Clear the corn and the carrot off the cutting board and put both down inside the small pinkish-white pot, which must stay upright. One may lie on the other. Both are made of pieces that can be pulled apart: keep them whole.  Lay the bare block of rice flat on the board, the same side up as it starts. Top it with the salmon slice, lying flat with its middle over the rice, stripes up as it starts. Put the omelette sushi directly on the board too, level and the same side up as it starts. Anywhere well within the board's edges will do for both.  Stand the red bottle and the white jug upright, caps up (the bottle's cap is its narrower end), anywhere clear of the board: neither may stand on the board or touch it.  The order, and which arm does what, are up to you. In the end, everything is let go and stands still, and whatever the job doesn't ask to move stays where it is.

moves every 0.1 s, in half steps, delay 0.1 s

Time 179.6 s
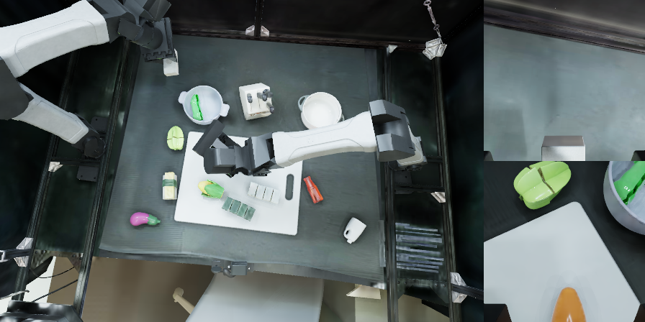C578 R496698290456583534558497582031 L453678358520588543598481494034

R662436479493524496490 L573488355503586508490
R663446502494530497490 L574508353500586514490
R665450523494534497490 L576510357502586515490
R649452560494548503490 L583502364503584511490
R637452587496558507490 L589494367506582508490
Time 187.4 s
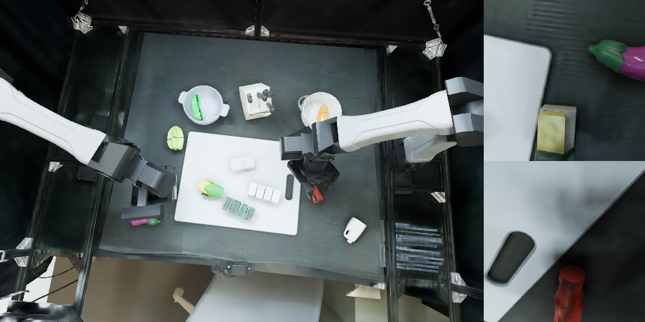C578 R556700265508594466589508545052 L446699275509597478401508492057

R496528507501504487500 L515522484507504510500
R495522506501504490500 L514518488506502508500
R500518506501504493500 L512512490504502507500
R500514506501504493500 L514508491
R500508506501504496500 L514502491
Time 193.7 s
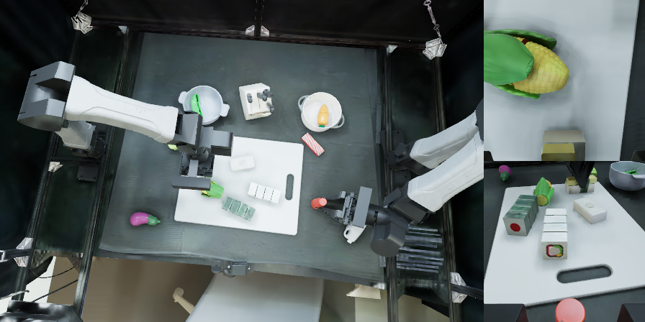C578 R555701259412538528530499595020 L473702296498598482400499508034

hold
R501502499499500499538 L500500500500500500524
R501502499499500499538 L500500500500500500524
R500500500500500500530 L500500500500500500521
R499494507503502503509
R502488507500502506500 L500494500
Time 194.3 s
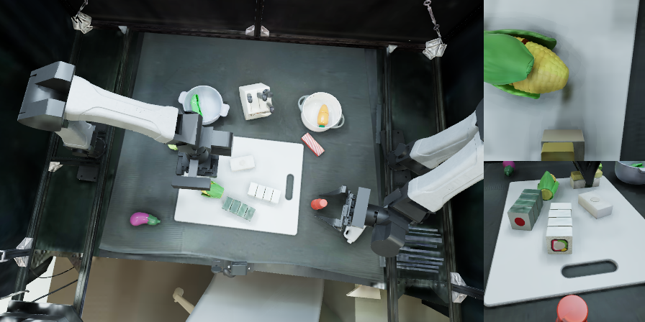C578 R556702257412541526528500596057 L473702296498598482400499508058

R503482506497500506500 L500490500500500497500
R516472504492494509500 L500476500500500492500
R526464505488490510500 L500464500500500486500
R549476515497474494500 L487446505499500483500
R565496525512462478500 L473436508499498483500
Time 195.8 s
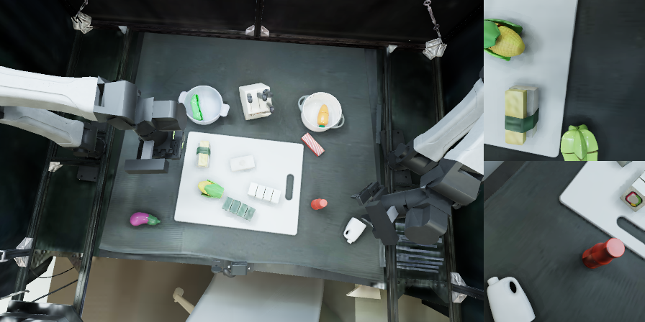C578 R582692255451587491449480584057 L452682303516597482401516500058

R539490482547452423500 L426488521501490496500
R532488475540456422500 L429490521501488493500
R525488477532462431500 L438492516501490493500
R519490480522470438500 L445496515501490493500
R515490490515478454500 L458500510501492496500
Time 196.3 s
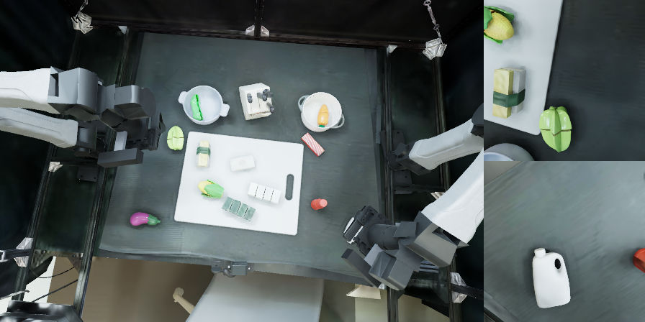C578 R585690245494600507424491564057 L442677307526595483403525493058

R508492494512484464500 L465506508501494499500
R506494503508490480500 L475510504
R503496508505494489500 L480512503
R500498514503496494500 L485514502
R498498511 L485514502
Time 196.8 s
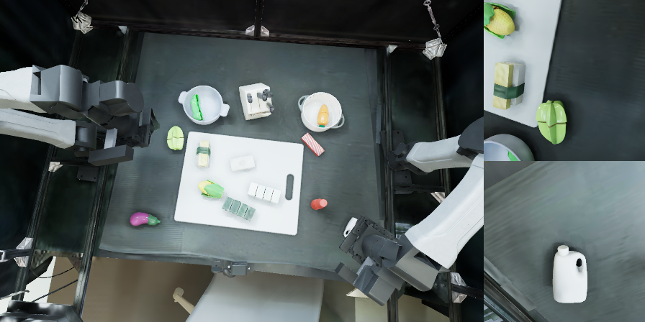C578 R586689243508599511420500560057 L440676308528595484404527492058

R493500507 L485514502
R493500507 L485512502
R492500506 L487510502
R493500504 L493504502
R497500503 L496502502
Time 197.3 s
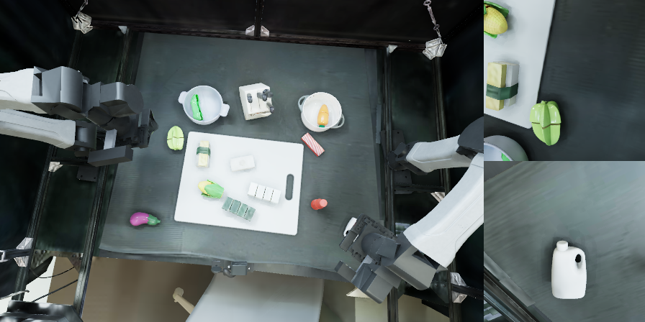C578 R586689244509599511419501559057 L438677308527595484404526492058

hold
hold
hold
hold
R496512493504500498507
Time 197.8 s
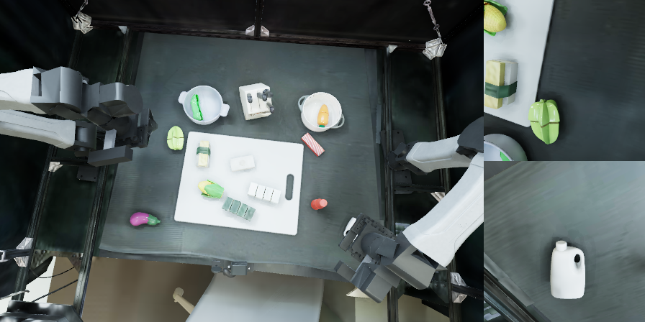C578 R586689244509599511419501559057 L438677308527595485404526491058

R490522485508498497507
R482544475514498491500
R476560470519498488500
R482562478519500488500
R488558486518500489500
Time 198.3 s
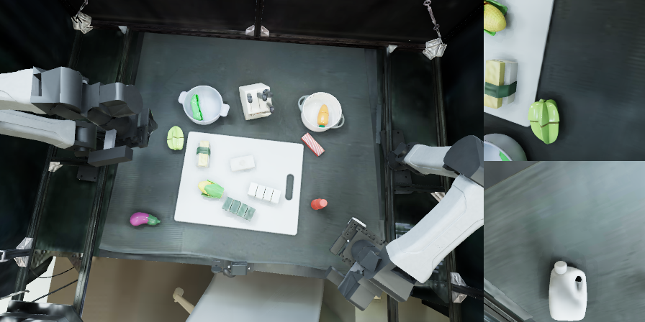C578 R583698240516596521419501559064 L438677308527595485404525491058

R496544496514500491500
R497536497511500494500
R499528499510498495500
R499524499507498496500
R497516497
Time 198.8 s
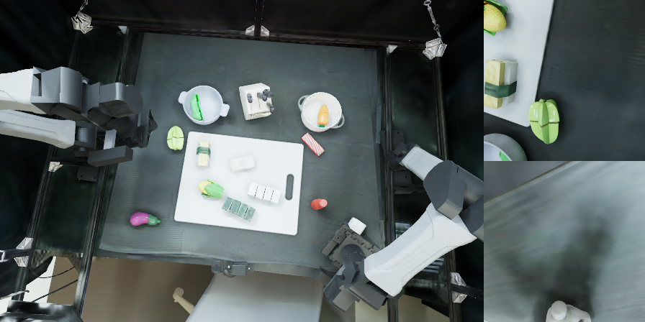C578 R583705241522593529419501559064 L438677308527595485404525491058

R497508497
R498504496
R498504496
R498504496
R497504497
R497504497
R497504497
hold
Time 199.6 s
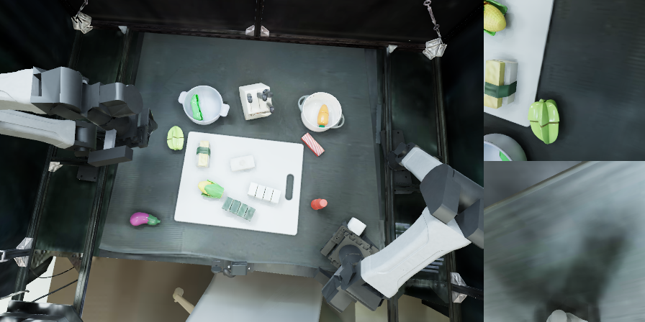C578 R583706241523593530419501559064 L438677308527595485404525491058

hold
hold
hold
R499500499499500501460
R499500499499500501460
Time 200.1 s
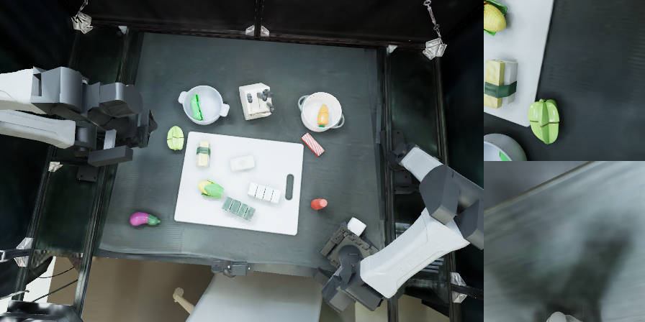C578 R583706240523593530419501559057 L438677308527595485404525491058

R500500500499500501471
R500500500499500501485
R500500500499500501485
R500500500499500501485
R498490496496500504490
R494478492490500507490
R484456474478500515490
R474436457464500521490
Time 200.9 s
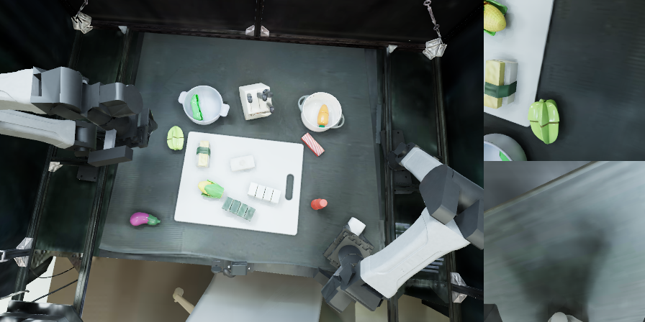C578 R582706240522593529419501559038 L438677308527595485404525491058

R465434438437496521490
R461442425414492516490
R470458439401486512490
R480472460398482509490
R490478469400472513490
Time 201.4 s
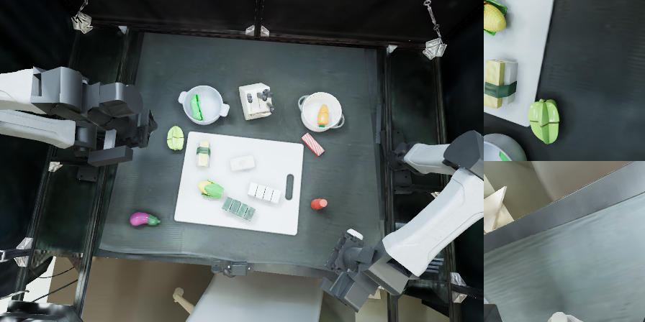C578 R576696232509598484416516553038 L438677308527595485404525491058

R490472464397466522490
R487466455396460532490
R486460457397456540490
R486460459403452549490
R490458464406450554490
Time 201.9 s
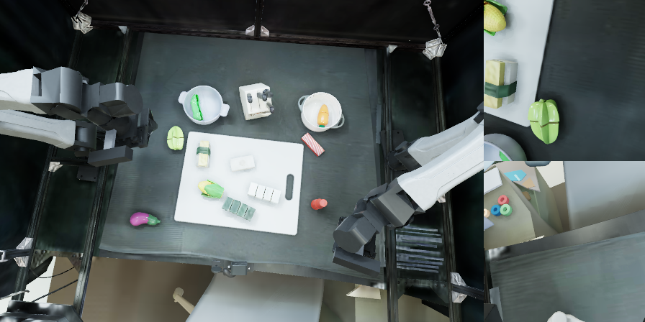C578 R576696232503579439408525529038 L438677308527595485404525491058

R493460469413450558490
R496462475419450561490
R498466479430454558490
R502470483437456553490
R504484487452466537490
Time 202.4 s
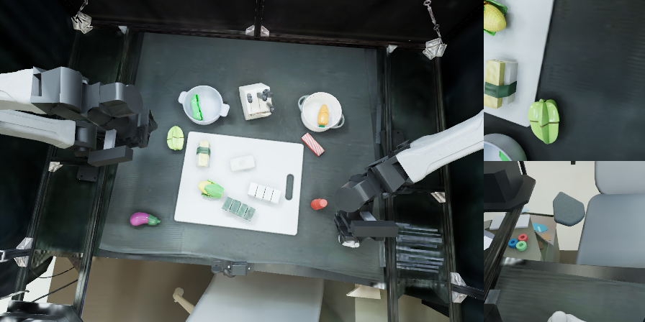C578 R575695231502545411400503499038 L438677308527595485404525491058

R507502493467474521490
R508518494480482503490
R507524493490488493490
R507522496495492490490
R507518496497494489490
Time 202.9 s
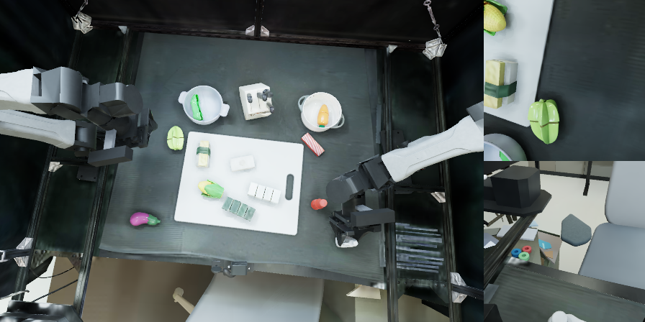C578 R575700230510533406401496489038 L438677308527595485404525491058

R504508496497494492490
R503506497498496493490
R503506500500498494490
R504506501
R503506503
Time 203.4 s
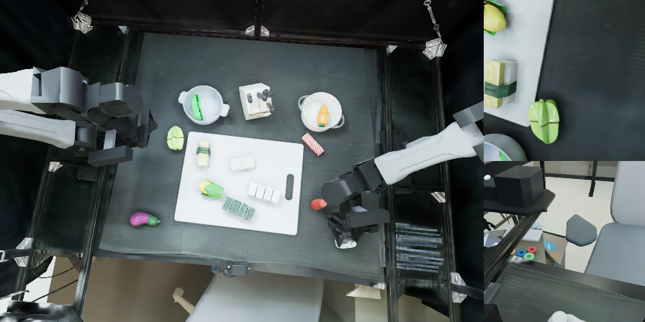C578 R575701229512531406401498487038 L438677308527595485404525491058

R504506504
R504506504
R504506504
R504506504
R504506504
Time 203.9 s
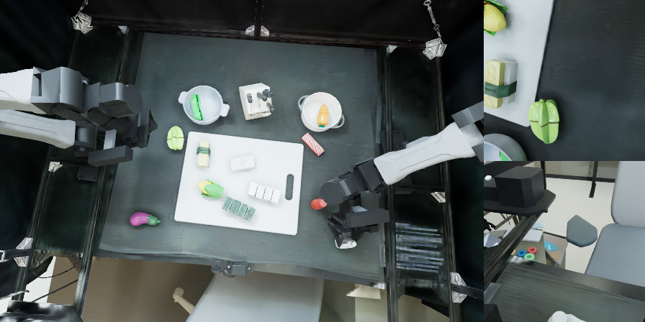C578 R575701229513531406401498486038 L438677308527595485404525491058

R504506504
R504506504
R503506503
R504506504
R506504503
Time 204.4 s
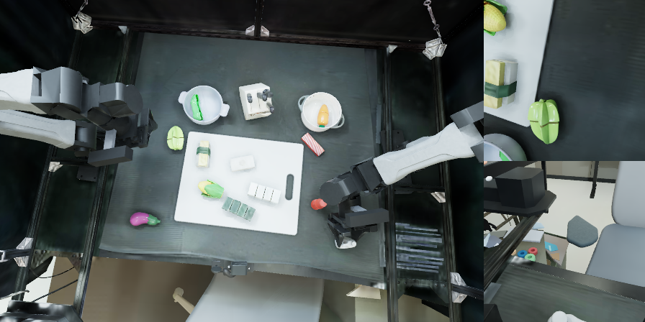C578 R575701229513531406401498486038 L438677308527595485404525491058

R504504501
R504504501
R504504501503500497537
R503504503503500497537
R503502503503500497531
R497494497497500503509
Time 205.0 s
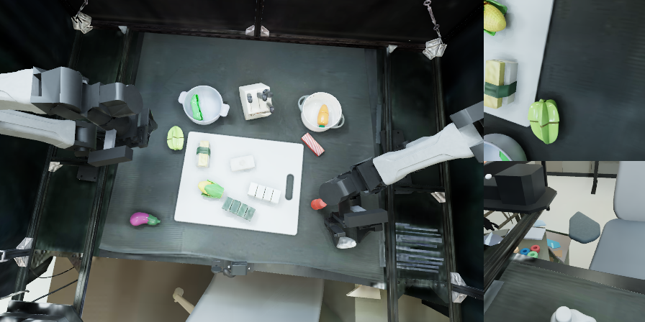C578 R576702230514533406401502487070 L438677308527595485404525491058

R493484499495502509500
R490476505493504513500
R489462515491508522500
R487446523487512529500
R476434540490524534500
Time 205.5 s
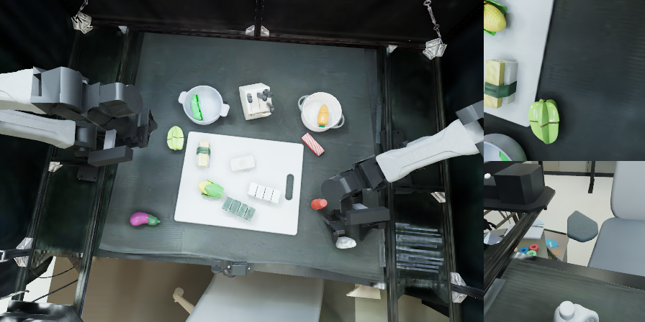C578 R576701232510532406401499489074 L438677308527595485404525491058

R465430555491536536500
R435436557505554513500
R414448554515568487500
R394472535523572455500
R378480523526576440500
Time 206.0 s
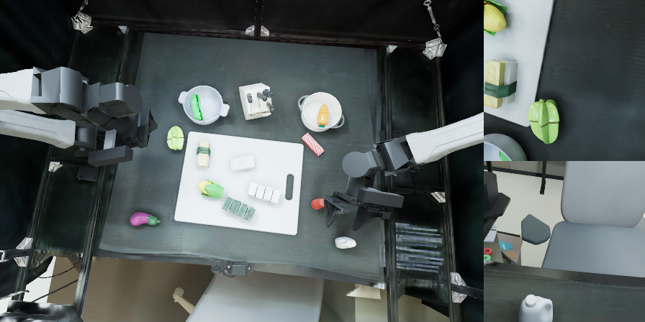C578 R565689242479533408402486517074 L438677308527595485404525491058

R369490514526580434500
R377504511526582431500
R387510518525588435500
R391512526525592441500
R392508539524596448500
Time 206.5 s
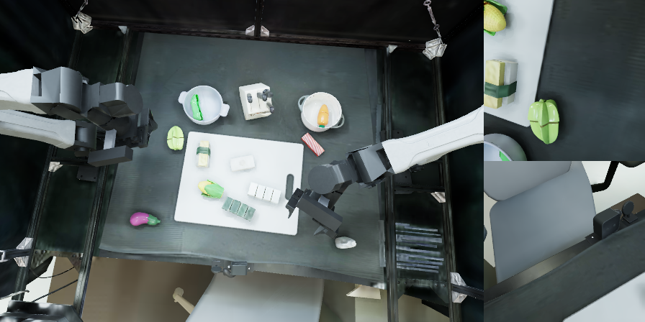C578 R536686244455562436426514566074 L438677308527595485404525491058

R393504548523600455500
R400504560521604462500
R406504568520606470500
R408504572520604478500
R406502574519600485500
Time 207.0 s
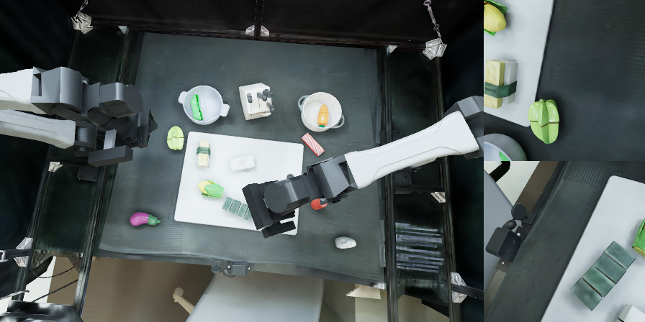C578 R515686251444578473473513595074 L438677308527595485404525491058

R412500565517588494500
R423498559514576500500
R444498546510558501500
R454498531506542503500
R474498519503526503500
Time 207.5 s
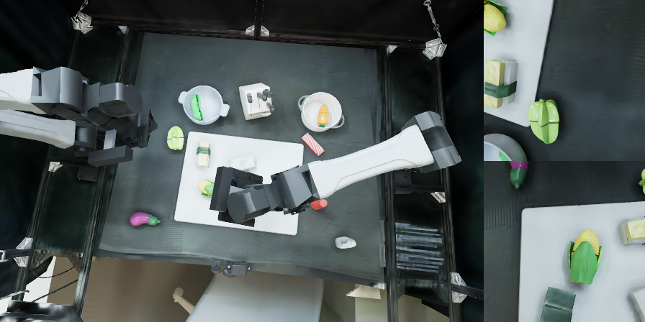C578 R498686261442581509519503598074 L438677308527595485404525491058

R486500512501516501500
R495500506499510501500
R493498502497506500500
R491498497
R490496496
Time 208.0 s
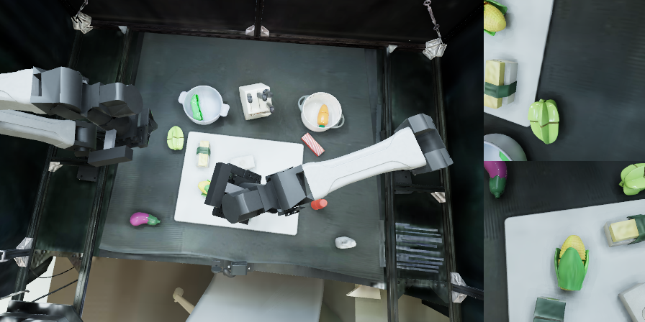C578 R497686263443581515527501596074 L438677308527595485404525491058

R491498497
R494500497
hold
hold
hold
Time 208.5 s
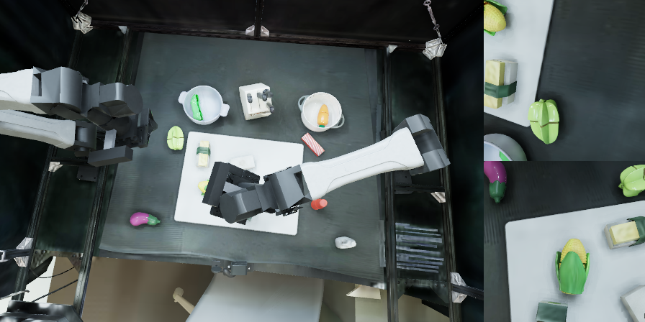C578 R495686263443580516528502596074 L438677308527595485404525491058

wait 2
R486510503
R475520509500502500500
R457542517500506497500
R443556523500508497500
R446558520500506497500
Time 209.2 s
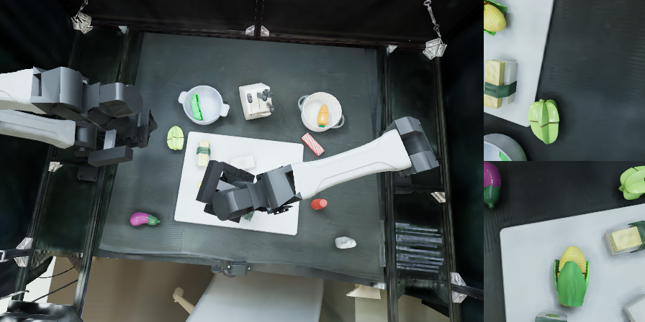C578 R491689264443581517531501595074 L438677308527595485404525491057

R457552517500504497500
R466536510
R469524504499502501500
R475518501
R477520501
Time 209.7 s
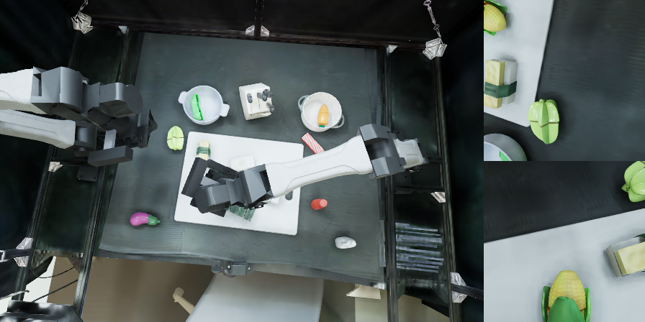C578 R483699268446582520535500594074 L438677308527595485404525491057

R483522503
R482522502500500500500
R483516501
R483510501
R492506500
